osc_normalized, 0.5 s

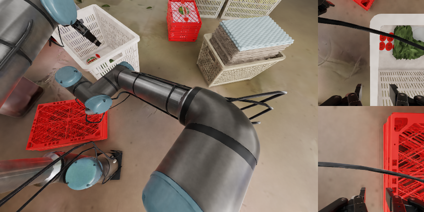R 329 301 141, 4 3 -100, -15 99 3, 39. L 558 274 406, 26 -28 -93, 73 69 0, 52. Camera 64 -2 756, 40 -4 -91, -3 -100 3

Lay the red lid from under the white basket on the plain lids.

[0.003, -0.010, 0.007, 0.000, 0.000, 0.000, 0.14, -0.001, 0.000, 0.002, 0.000, 0.000, 0.000, -0.19]
